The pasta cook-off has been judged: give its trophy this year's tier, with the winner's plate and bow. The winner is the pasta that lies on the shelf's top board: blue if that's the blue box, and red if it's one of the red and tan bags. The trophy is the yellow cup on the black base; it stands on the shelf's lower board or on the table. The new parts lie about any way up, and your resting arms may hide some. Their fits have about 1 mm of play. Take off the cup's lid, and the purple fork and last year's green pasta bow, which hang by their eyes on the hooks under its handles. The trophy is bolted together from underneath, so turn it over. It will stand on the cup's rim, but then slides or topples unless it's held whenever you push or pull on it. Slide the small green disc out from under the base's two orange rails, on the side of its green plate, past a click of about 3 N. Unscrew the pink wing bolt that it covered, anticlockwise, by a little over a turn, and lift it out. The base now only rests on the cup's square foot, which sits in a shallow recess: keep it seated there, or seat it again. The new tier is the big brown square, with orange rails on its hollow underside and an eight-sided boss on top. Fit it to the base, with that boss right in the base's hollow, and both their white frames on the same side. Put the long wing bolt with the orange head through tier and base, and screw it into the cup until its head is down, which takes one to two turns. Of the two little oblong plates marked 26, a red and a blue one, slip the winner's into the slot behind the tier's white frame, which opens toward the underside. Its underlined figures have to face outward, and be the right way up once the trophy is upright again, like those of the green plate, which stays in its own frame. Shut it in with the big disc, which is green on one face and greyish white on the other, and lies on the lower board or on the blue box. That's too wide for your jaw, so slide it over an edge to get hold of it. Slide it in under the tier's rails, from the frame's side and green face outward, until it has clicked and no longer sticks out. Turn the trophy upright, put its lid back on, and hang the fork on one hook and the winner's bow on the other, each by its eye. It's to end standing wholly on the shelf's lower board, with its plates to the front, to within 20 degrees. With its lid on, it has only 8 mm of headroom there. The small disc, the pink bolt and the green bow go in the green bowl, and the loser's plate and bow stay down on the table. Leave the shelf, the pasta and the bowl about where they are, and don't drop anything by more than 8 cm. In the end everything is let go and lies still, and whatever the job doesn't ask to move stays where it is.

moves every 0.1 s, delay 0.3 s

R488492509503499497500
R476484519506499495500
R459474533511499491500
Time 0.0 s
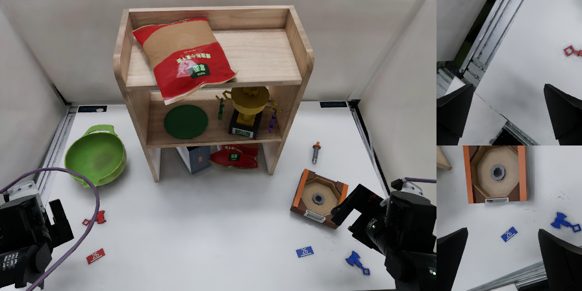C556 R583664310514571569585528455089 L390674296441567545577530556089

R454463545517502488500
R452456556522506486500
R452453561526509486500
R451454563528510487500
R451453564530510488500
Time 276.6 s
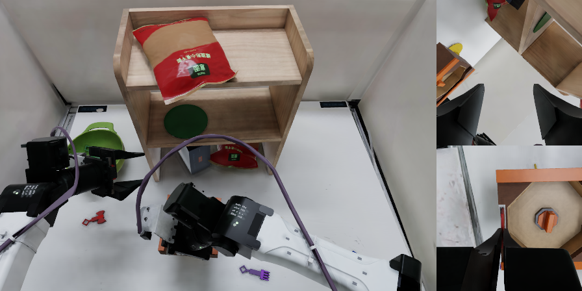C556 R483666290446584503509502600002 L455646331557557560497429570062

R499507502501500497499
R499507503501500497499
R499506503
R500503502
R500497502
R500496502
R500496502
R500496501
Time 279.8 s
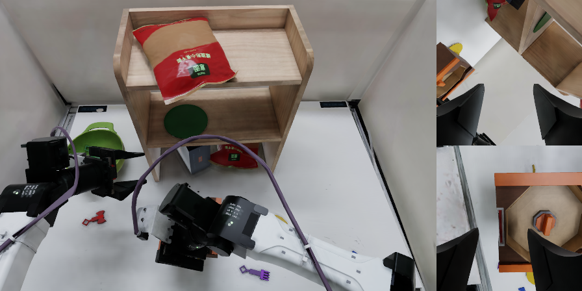C556 R481664291446584505508499600061 L455646331557557560497429570062

R543487502495516502500
R559486508494525507500
R569493516492537515500
R565498523491544522500
R548507528490547528500
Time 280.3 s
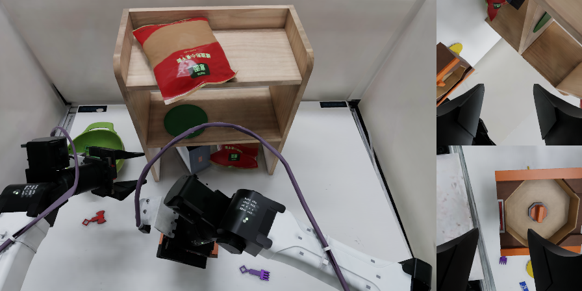C556 R489656292444582509517501598061 L455646331557557560497429570062

R534513532488547531500
R522516534487545535500
R515516534486544539500
R510513532487541543500
R507509531488539546500
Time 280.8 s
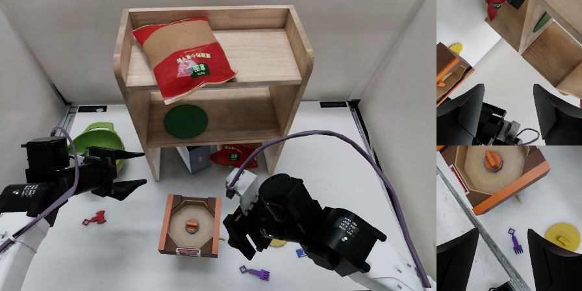C556 R513657301435566537565522573061 L455646331557557560497429570062

R502505529489536550500
R500503529489535552500
R495503526490532554500
R494501525491531554500
R492497523493527551500
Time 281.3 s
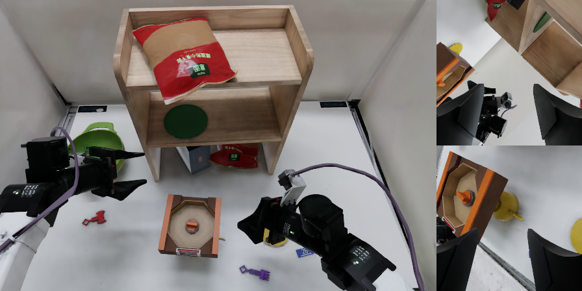C556 R519666309433543561569565531061 L455646331557557560497429570062

R490494520495524547500
R486492517498519542500
R485493515499518538500
R485494513501516534500
R485493511502515531500
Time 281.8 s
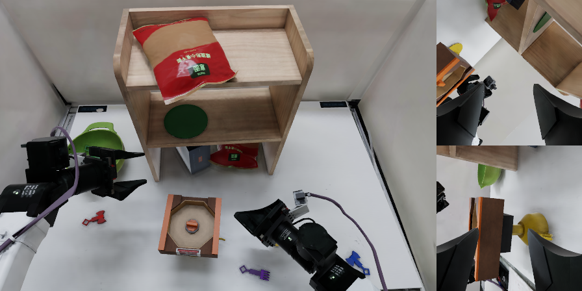C556 R515674314438521576533594502061 L455646331557557560497429570062

R494487509504512524500
R503482507505510518500
R509479505505507513500
R509487503503505508500
R508498501501504503500
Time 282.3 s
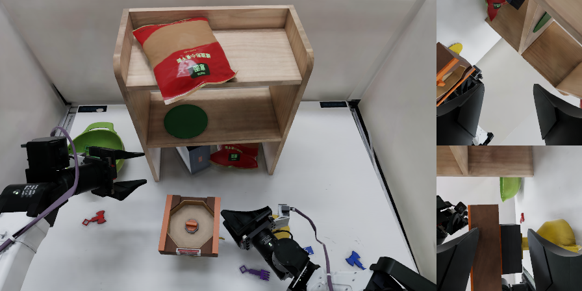C556 R507677317443508582507600496061 L455646331557557560497429570062

R507504500499503501500
R506506500
R504507500
R502506500
R500505499
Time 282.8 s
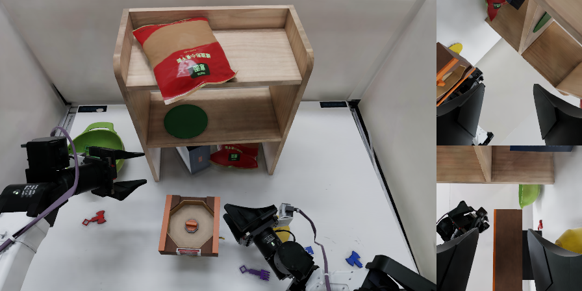C556 R509672318447500585499600499061 L455646331557557560497429570062

R500504500
R500503500
R500502500
R499502500
R499502500
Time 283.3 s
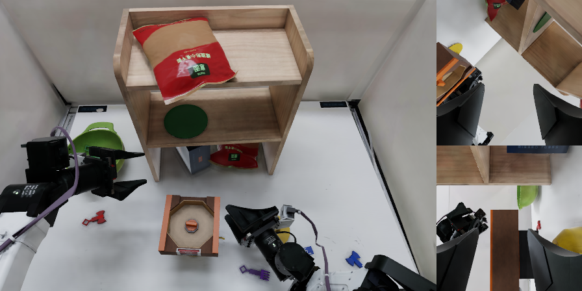C556 R509673317447501585500600498061 L455646331557557560497429570062

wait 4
R492500494501497500500
R486500490502495500500
R485499489502495500500
R484495491503496501500
R485490496504498502500
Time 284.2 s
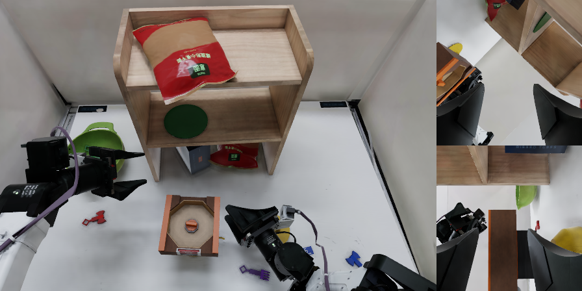C556 R508675317446503584501600497061 L455646331557557560497429570062

R485489498504500502500
R488489501504500502500
R489489501503501502500
R490490503503501501500
R488489502503501502500
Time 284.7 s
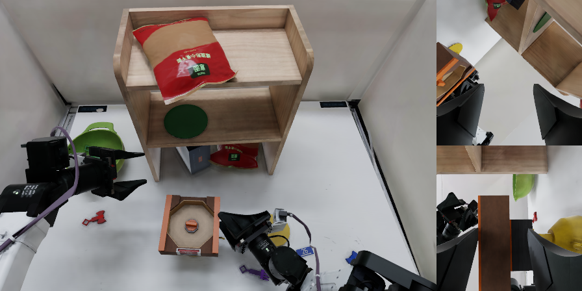C556 R503676313442503582501600497062 L455646331557557560497429570062

R487491501503501501500
R489494501
R492493502
R495492504503502501500
R496491504503502501500
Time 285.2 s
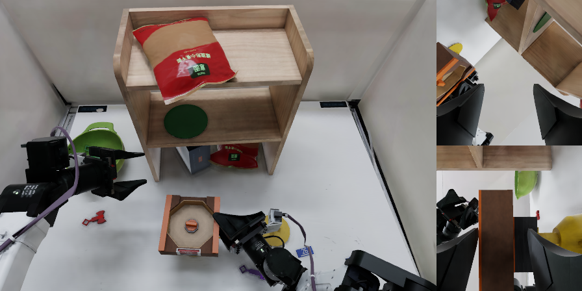C556 R500675313442502581501600498062 L455646331557557560497429570062

R496491503503501501500
R496490502503501501500
R496490502503500501500
R496491502
R498494501
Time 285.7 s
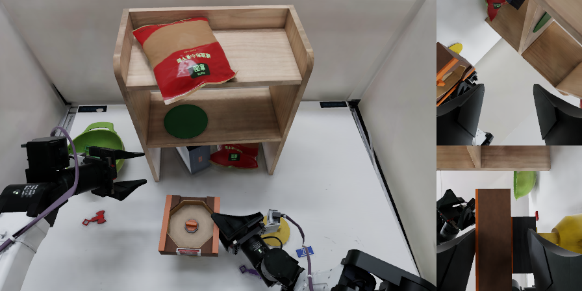C556 R500675313443502582501600498062 L455646331557557560497429570062

R499496500
R500498500
hold
hold
hold
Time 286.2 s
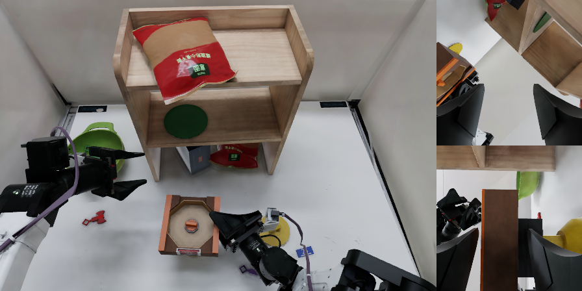C556 R499674314443501582501600500062 L455646331557557560497429570062

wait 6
R500498500500500501460
R500499500500500501460
R500499500500500501460
R500501500499500500461
R500501500499500500461
R500501500499500500461
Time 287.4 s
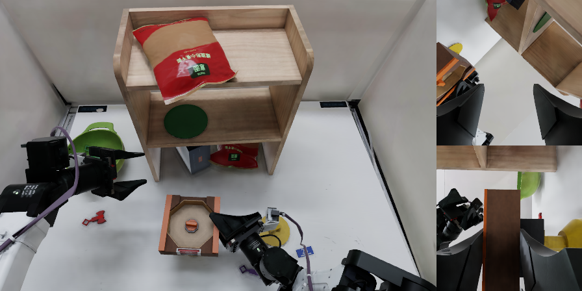C556 R499673314443500582501600501040 L455646331557557560497429570062

hold
hold
hold
hold
R500495500 L500500500500500500482
R500489500 L500500500500500500482
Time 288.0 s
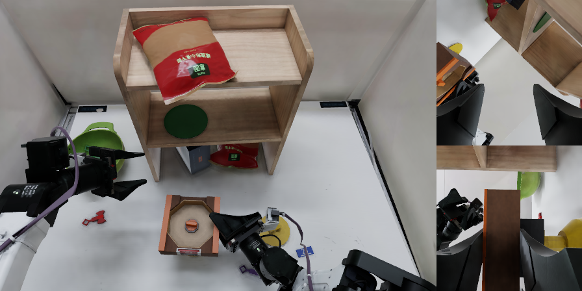C556 R499673314443500582501600500040 L455646331557557560497429570062

R506485501500502500490 L500500500500500500486
R512482502501505501490
R525477505501510503490
R538472507502515504490
R552467509503521505490 L512506509509490504500
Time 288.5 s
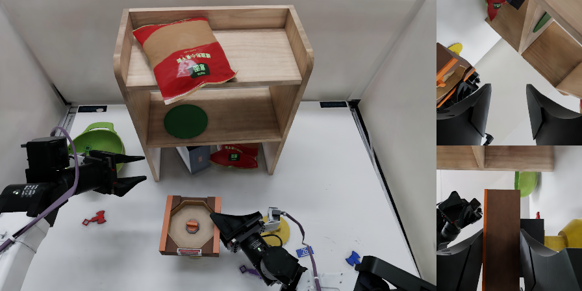C556 R500673313443504582504600498040 L455646331557557560497429570044

R561465512504524505490 L523511518517480509500
R565467515503527505490 L535519528527468514500
R567472515502528503490 L537516538534458516500
R566477514501528502490 L527512552540450516500
R565480513500527501490 L519507558543444515500
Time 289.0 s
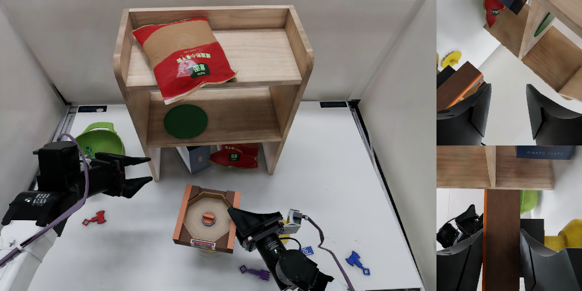C556 R515662315460502592503600499040 L463652331549555567499423564044

R557483512500524501490 L511503554541446513500
R548483511500521501490 L508500544539450512500
R529484508501514502490 L498491528531461507500
R515482506502508504490 L484483516523471502500
R506479504504504506490 L475474507516480498500
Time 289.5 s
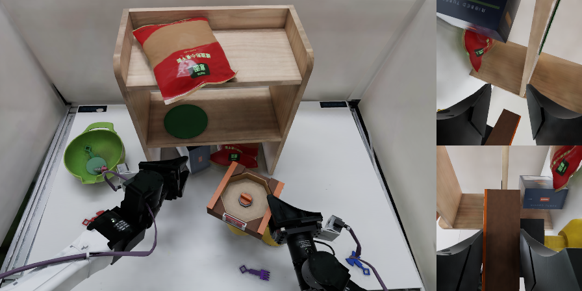C556 R538657319489503599505600498040 L482663345508533594500406533044

R503475504506503507490 L476477503511486498500
R503472504507503509490 L483490499506491501500
R503470504508503509490 L487497498503494502500
R503471504508502509490 L490500497501496502500
R502477503507502508490 L494501497
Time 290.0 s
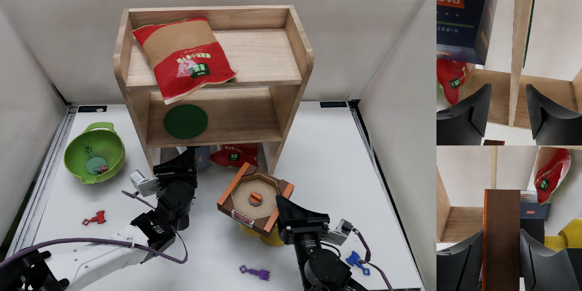C556 R541660320494508600510599493040 L481659349488515598495401514044

R501484502505501506490 L497501498
R499489500504500505490 L500502499
R498494500502499503490 L501503500
R498498500 L502503500
R498501500 L502503500
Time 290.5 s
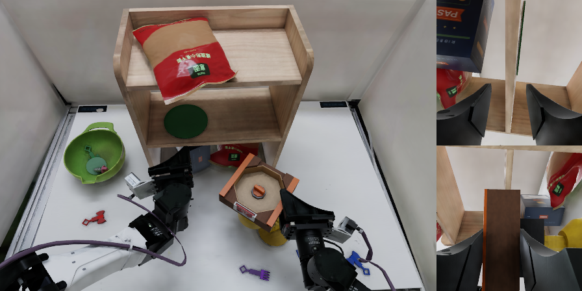C556 R542653321497501600503600499040 L478658349483512598496401512044

R498503500 L502503500
R498503499 L502503500
R498503499 L502503500
R499502499 L502503500
R499502499 L502503500
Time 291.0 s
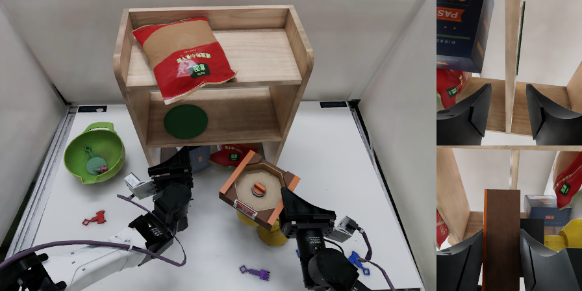C556 R542652321497500600501600500040 L478658349483513598496401512044

R499502500 L502502500
R499502499
R499502499
R499502500
R499502500
R500502500 L500500510
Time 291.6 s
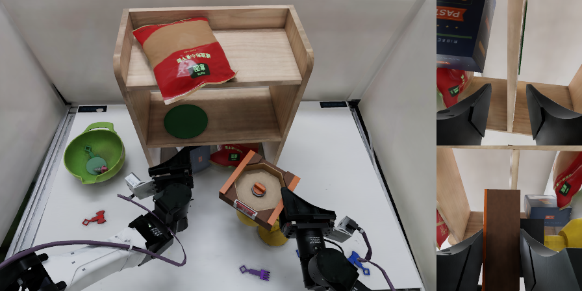C556 R542652321497500600501600500040 L478659348484513598496401513044

L499500519
L498499528
L500493534
L502487535503501499500
L504485535504501499500
L502486537504501499500
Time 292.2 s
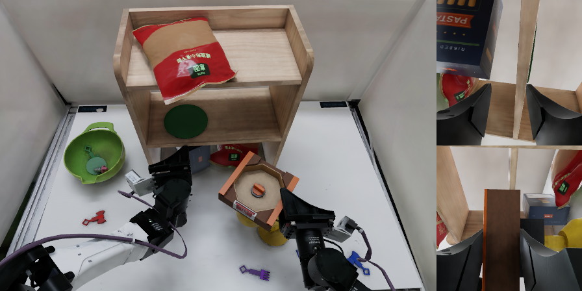C556 R541653321496501600502600499040 L476662354483516597498401516044

L501487537504501498500
L501491530503502499500
L501495521
L504499511501502501500
L503503507499501502500
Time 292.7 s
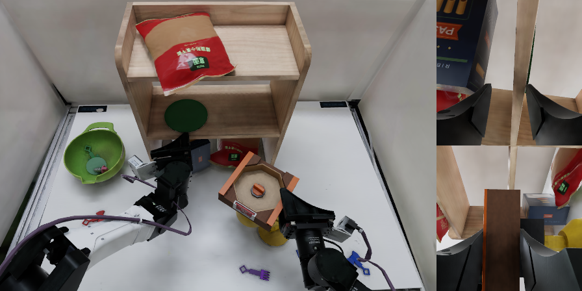C556 R541653321496501600502600499040 L476661365482515597496401515044

L502506506498501503500
L501510505497501504500
L501510505497501504500
L501510505497500504500
L502510500497500504500
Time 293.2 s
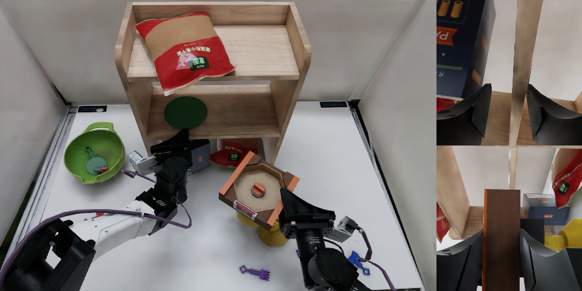C556 R541653321496501600501600499040 L476661366483514598496401514044

L502510495497500504500
L502510491497501504500
L503510486497501504500
L501510483497500504500
L501510479497500504500
L501510479496500505500
L501510479496500505500
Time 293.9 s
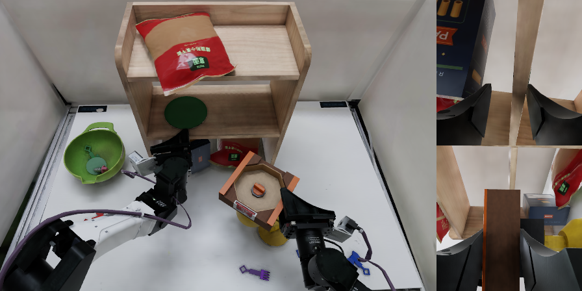C556 R541653321496501600501600499040 L476661365484514598496401514044

L500510479497500505500
L499510479497499504500
L499508485497499504500
L498498492
L497485497503497499500
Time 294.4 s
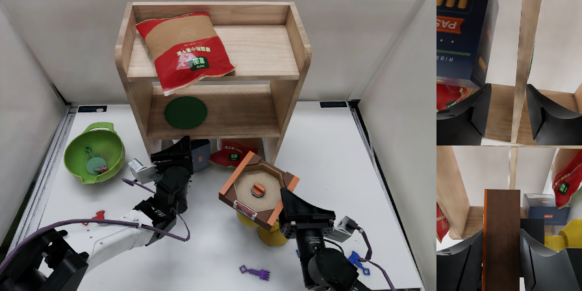C556 R541653321496501600501600499040 L478664358485517598499401517044

L496478498505497497500
L497472497508497496500
L498468495511497496500
L500467490516498498500
L501468485520498499500
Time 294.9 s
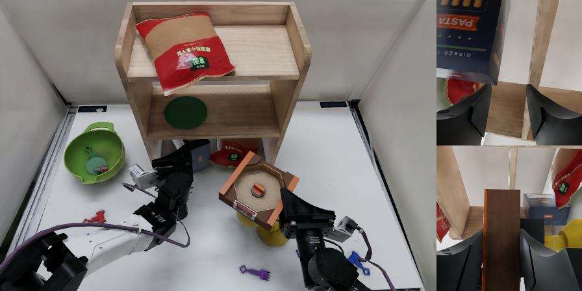C556 R541653321496501600501600499040 L478665356485518597500402518044

L500474486516498500500
L499476492513498499500
L498480498508497498500
L498488499505498499500
L498493498503498500500
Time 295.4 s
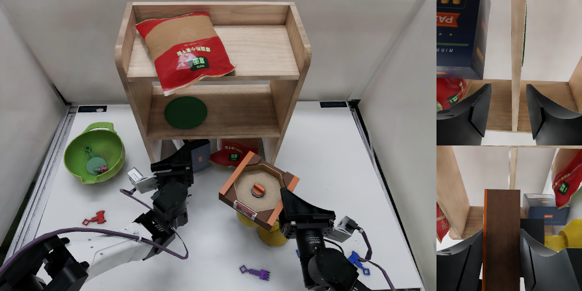C556 R541653321496501600501600499040 L478659353485504599500400504044

L499495498503498500500
L499496498
hold
hold
L501503500
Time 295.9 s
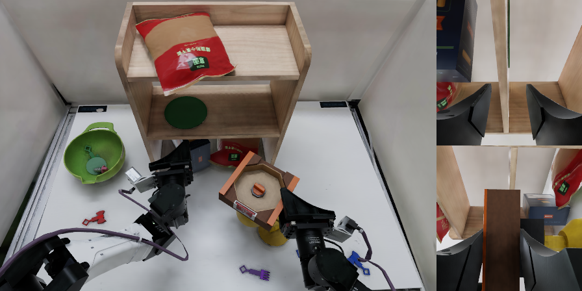C556 R541653321496501600501600499040 L478655353483499599499400499044

L501504500
L502503500
L501502500
hold
hold
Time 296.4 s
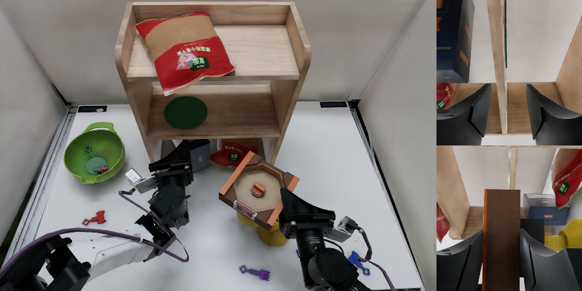C556 R541653321496501600501600499040 L478655352482499598499400499044

L498501507498502500514
L496502513497504500514
L495502518496504499511
L495500522497504498500
L498496522499504497500
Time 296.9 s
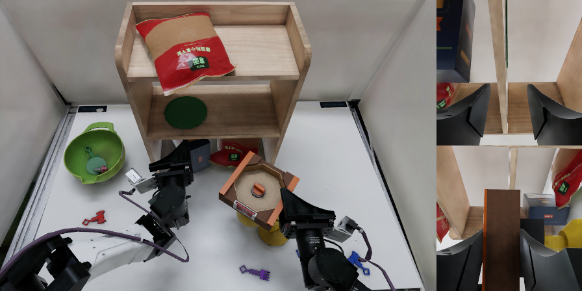C556 R541653321496501600501600499040 L478656353483500599500400500057

L503492522500504497500
L504490522501503497500
L503488522501502497500
L502488522502501496500
L501489522502501497500
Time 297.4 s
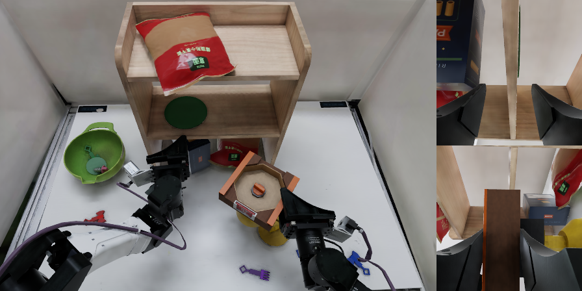C556 R541653321496501600501600499040 L476659359486504599502400504057

L500489522502501497500
L500488522502501497500
L500486522502501497500
L500486522502501497500
L500487521502501497500
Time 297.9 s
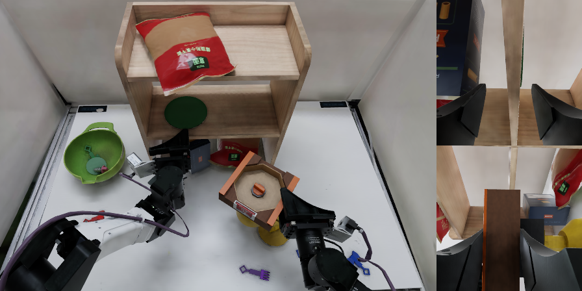C556 R541653321496501600501600499040 L476660365486504599502400505057

L500488520502501497500
L499489517502501497500
L499489516502501497500
L499489515502501497500
L499488514503501497500
